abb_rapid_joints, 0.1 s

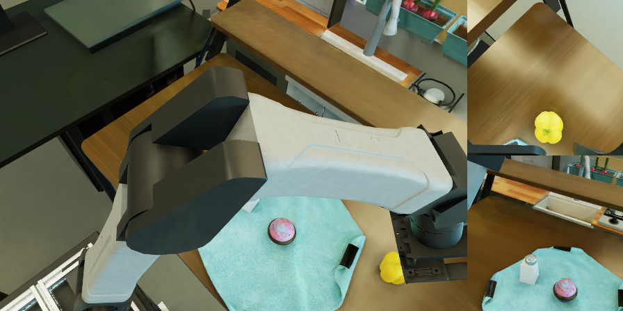R joints -34 118 94 -41 4 10, 376 -260 94, 31 -30 -90, -70 -71 0, 70. Camera 68 -212 619, 37 41 -83, 74 -67 0
MoveAbsJ [-33.9,118.1,93.9,-40.7,4.4,9.9], vmax, fine, tool0;
g_MoveTo 70.0;

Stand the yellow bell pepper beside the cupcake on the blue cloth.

MoveAbsJ [-34.1,119.1,93.7,-40.5,4.9,10.2], vmax, fine, tool0;
g_MoveTo 69.7;
